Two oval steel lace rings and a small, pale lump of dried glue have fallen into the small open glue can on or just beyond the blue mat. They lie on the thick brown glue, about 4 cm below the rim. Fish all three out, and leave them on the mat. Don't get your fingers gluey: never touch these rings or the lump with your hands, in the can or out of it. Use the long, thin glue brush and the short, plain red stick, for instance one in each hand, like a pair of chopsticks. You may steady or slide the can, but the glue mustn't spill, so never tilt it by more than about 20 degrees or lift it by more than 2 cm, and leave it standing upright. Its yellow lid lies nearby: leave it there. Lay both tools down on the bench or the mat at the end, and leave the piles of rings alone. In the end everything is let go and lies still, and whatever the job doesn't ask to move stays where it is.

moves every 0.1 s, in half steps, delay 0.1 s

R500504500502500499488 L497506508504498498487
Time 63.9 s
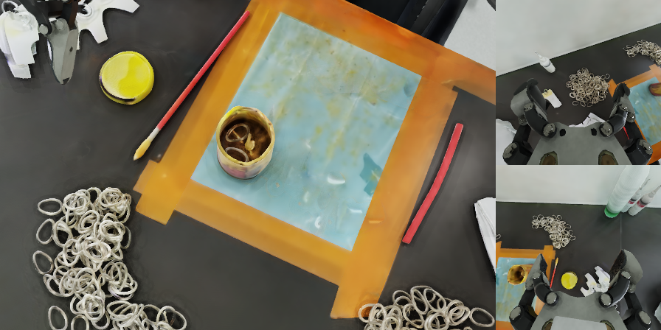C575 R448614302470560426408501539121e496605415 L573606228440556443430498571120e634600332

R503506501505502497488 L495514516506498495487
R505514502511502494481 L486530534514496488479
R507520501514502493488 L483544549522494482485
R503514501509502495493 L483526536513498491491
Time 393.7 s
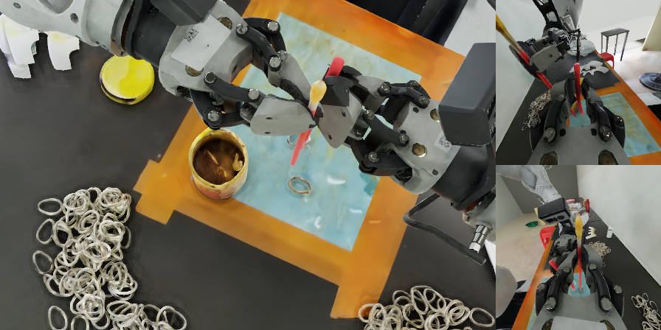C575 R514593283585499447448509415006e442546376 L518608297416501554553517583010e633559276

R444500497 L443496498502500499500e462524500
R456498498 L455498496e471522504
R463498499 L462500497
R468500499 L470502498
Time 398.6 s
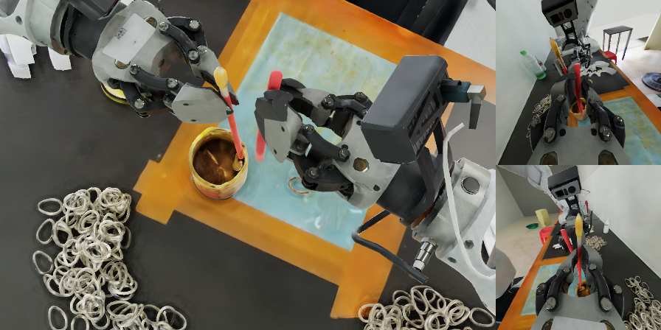C575 R502605289584493447447507415006e442553379 L509607294415504553553516583010e627561275

R501510502
R500510500
R500510500
R501514502
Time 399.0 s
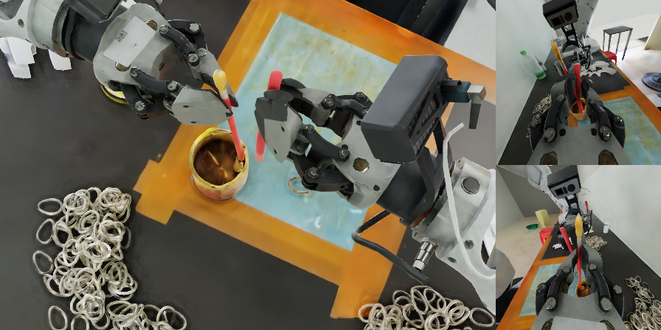C575 R502606289584492447447507416006e443554379 L509607294415504553553516583010e627561275

R501514502
R502512504
R500512504
R500512504
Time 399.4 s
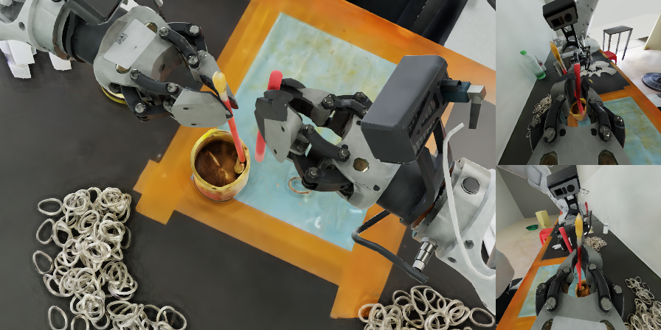C575 R502606289584492447447507415006e443554378 L509607294415504553553516583010e627561275

R500512504
R500512504
R500512504
R500512504
R500512504
R500512504
R500512504
R500512504
R500512504
R501506502
R501500502
R500492500
R497486499
R495484491
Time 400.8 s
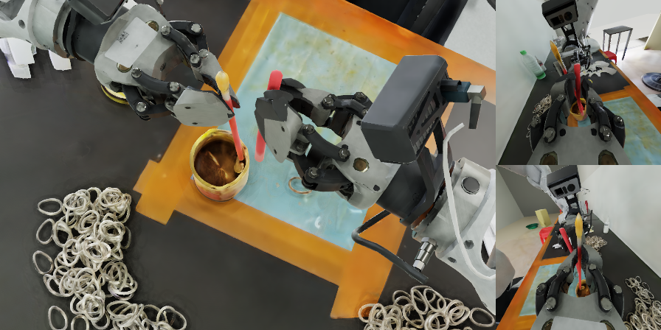C575 R502605289584493447447507415006e442554378 L509607294415504553553516583010e627561275

R496490484
R497494486
R498498488
R498500488
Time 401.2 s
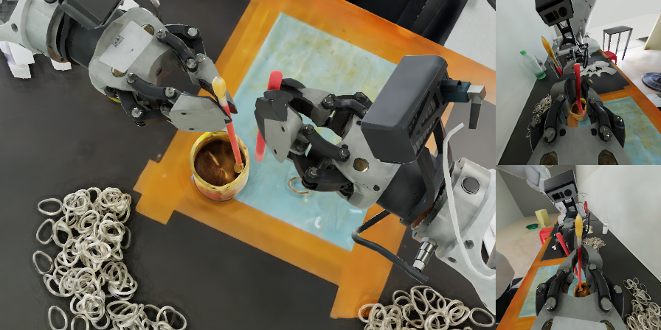C575 R502604286584494447447507415006e443553377 L509607294415504553553516583010e627561275

R500502487
R500502491
R498504492
R498506492
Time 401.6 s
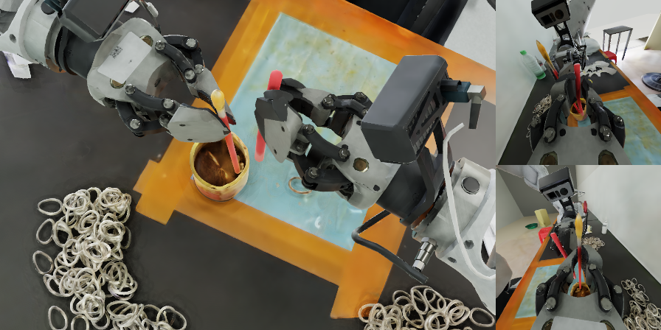C575 R501604284584494447447507415006e444554376 L509607294415504553553516583010e627561275

R499506494
hold
hold
hold
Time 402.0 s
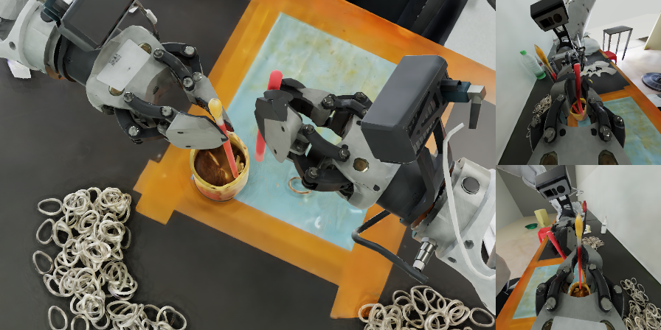C575 R501605284584493446447507416006e444555375 L509607294415504553553516583010e627561275

hold
R500504500
R503510501499502498495
R504512500
R505512502
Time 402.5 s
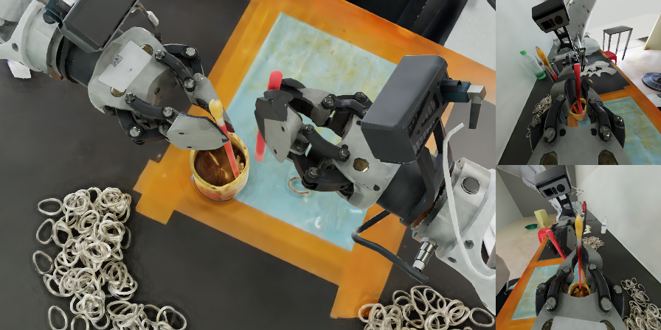C575 R502607284584493446447507416006e444555375 L509607294415504553553516583010e627561275

R504504503
R503502505
R502500508
R502502508
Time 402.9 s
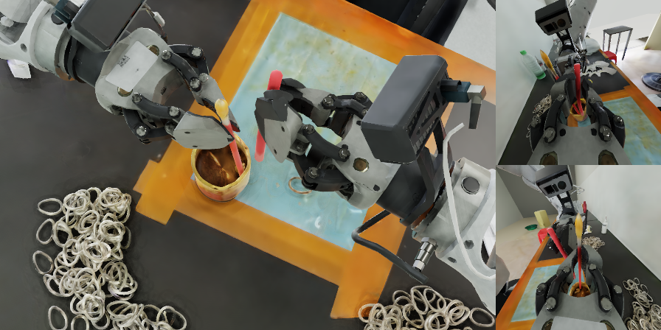C575 R503607285584492446447507416006e444556375 L509607294415504553553516583010e627561275

R500502509
R498502510
R494502510
R490502507
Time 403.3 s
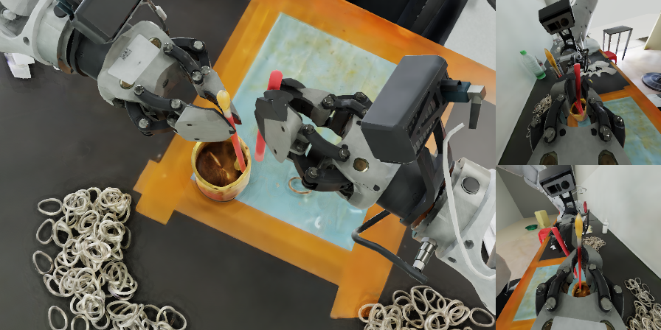C575 R503607286584492446447507416006e444556376 L509607294415504553553516583010e627561275

R488500506
R488500506
R487500505
R487502505
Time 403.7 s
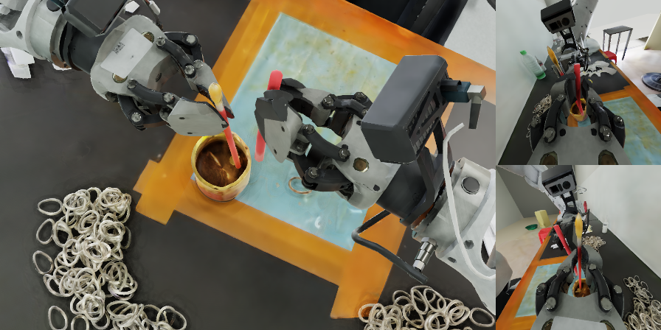C575 R501607287584492446447507416006e443556377 L509607294415504553553516583010e627561275

R493502504
R499502503
R506500503
R509500504
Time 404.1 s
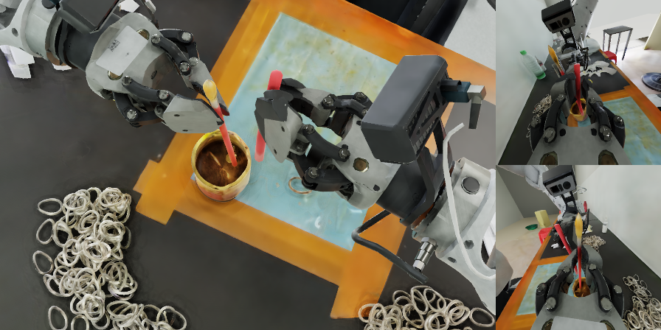C575 R501607288584492446447507416006e443555377 L509607294415504553553516583010e627561275

R505500502
hold
hold
hold
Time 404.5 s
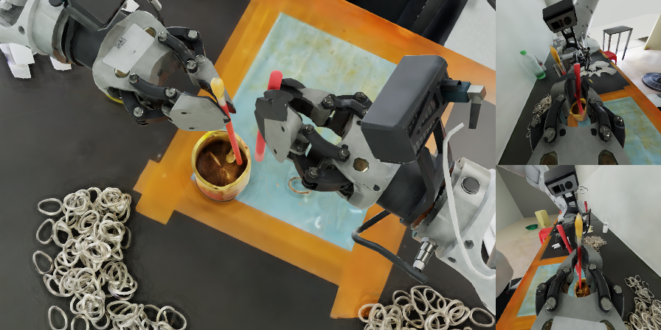C575 R502607288584492446447507416006e443555378 L509607294415504553553516583010e627561275

R500502504
R502502512
R499502516
R496502513
R494500510
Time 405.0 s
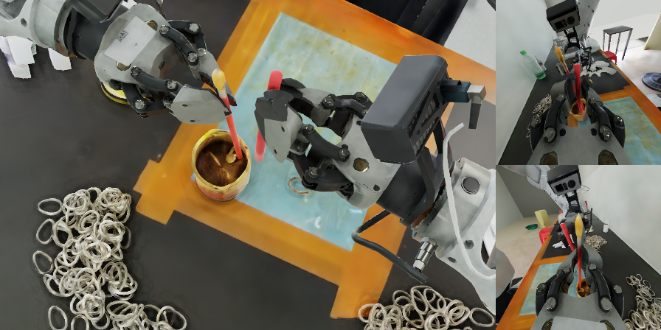C575 R502607291584493446446507416006e442555379 L509607294415504553553516583010e627561275

R493498508
R491498505
R489500501
R486500498
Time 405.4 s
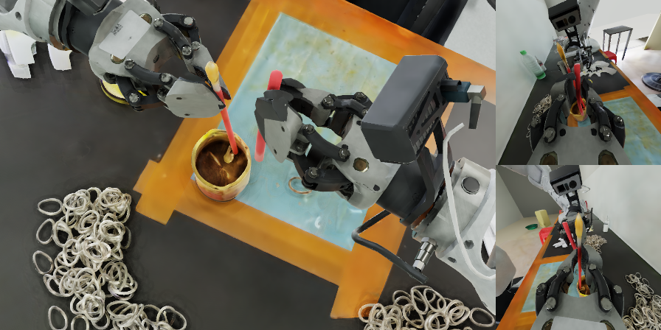C575 R500607291584492446446507416006e442555380 L509607294415504553553516583010e627561275

R485500497
R486500494
R487500493
R487500493
